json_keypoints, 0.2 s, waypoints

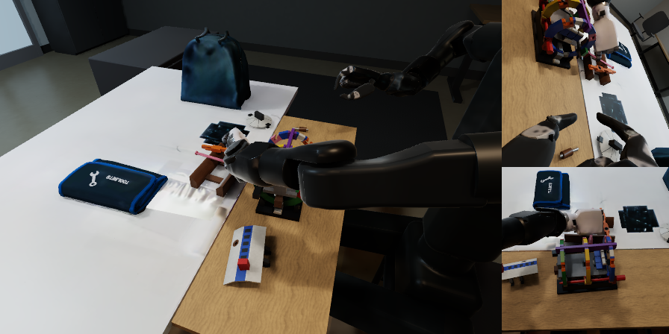R 364 -260 182, 58 68 -45, 71 -15 69, 21, tips 9 93 176, 9 135 188, -6 89 119, -24 94 123, -44 99 121. L 619 10 42, 70 -8 -71, -8 -100 4, 8, tips -13 107 174, -12 142 176, 3 103 116, 23 104 115, 41 111 118. Camera 312 608 570, 28 -72 -63, -93 -36 0
{"right": {"points": [294.5, -341.4, 236.5, 349.0, -256.6, 168.2, 378.4, -262.8, 196.7], "thumb": [9.2, 93.1, 175.7], "index": [9.3, 135.4, 188.0], "middle": [-5.8, 89.1, 118.7], "ring": [-24.1, 94.1, 123.4], "little": [-43.8, 98.6, 121.4]}, "left": {"points": [535.7, 20.1, 127.3, 618.3, -4.0, 42.5, 620.6, 24.1, 41.5], "thumb": [-13.2, 106.7, 174.4], "index": [-12.1, 141.5, 176.3], "middle": [3.4, 103.4, 116.2], "ring": [22.6, 103.8, 115.3], "little": [40.6, 111.5, 117.8]}}

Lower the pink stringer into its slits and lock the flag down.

{"right": {"points": [294.5, -341.4, 236.6, 347.7, -256.3, 167.0, 379.8, -263.0, 197.9], "thumb": [9.2, 93.3, 175.6], "index": [9.3, 134.7, 187.8], "ring": [-24.1, 94.1, 123.3]}, "left": {"points": [535.2, 19.4, 127.8, 618.0, 0.5, 42.4, 619.6, 20.4, 41.9]}}
